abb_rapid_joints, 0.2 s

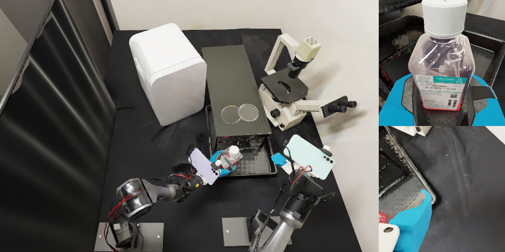R joints -39 43 -52 11 66 139, 215 -376 217, 55 -27 -79, -64 -74 -20, 61. L joints -59 107 -38 -10 -42 142, 290 -178 69, 54 -75 -39, -81 -58 -1, 79. Camera -93 9 1052, 51 -1 -86, -4 -100 -1
T_ROB_R: MoveAbsJ [-39.2,43.0,-51.6,10.9,65.7,139.0], vmax, fine, tool0;
T_ROB_R: g_MoveTo 61.0;
T_ROB_L: MoveAbsJ [-58.8,107.3,-37.5,-10.4,-42.1,141.5], vmax, fine, tool0;
T_ROB_L: g_MoveTo 78.6;

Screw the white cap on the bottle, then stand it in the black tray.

T_ROB_R: g_MoveTo 62.0;
T_ROB_L: MoveAbsJ [-58.6,107.2,-37.6,-9.9,-41.3,141.3], vmax, fine, tool0;
T_ROB_L: g_MoveTo 38.9;
